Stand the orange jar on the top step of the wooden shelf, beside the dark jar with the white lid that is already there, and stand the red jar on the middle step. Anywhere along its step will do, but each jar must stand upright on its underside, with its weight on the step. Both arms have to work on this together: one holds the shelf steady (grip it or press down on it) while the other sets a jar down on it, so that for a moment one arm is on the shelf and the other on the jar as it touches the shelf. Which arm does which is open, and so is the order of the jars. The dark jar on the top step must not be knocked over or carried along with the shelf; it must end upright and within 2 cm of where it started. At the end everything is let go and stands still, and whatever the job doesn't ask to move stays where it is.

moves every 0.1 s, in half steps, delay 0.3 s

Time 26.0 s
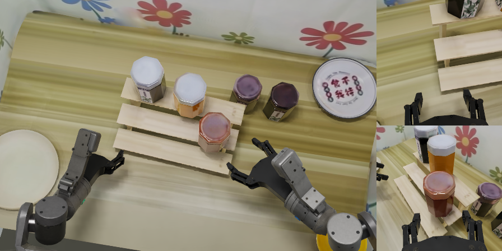C574 R526712292438542566573500569072e601691175 L449738300524568570595500468071e426694175

L501492506
L501490506
L501492506
L501492506
L501492506
L501492506
L501492506
L501492504
L500494502
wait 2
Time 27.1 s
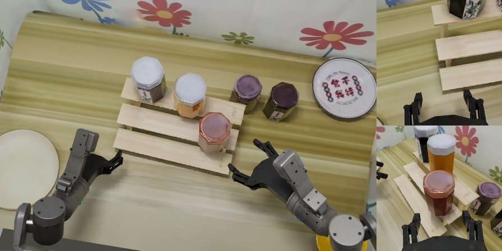C574 R526712291438542566573500569072e602690175 L448737300524567570595500468071e426694175

hold
hold
hold
hold
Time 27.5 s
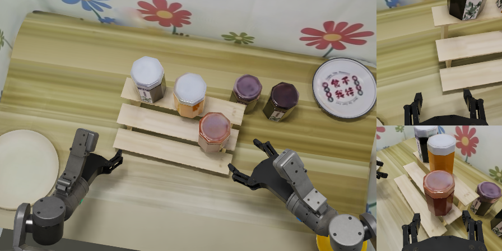C574 R526712291438542566573500569072e602690175 L448737300524567570595500468071e426694175

hold
hold
hold
hold
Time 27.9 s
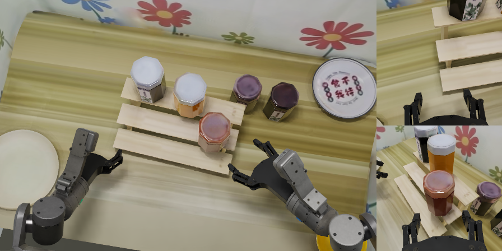C574 R526712291438542566573500569072e602690175 L448737300524567570595500468071e426694175

hold
hold
hold
hold
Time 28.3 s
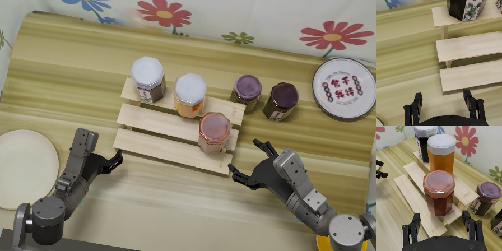C574 R526712291438542566573500569072e602690175 L448737300524567570595500468071e426694175

done
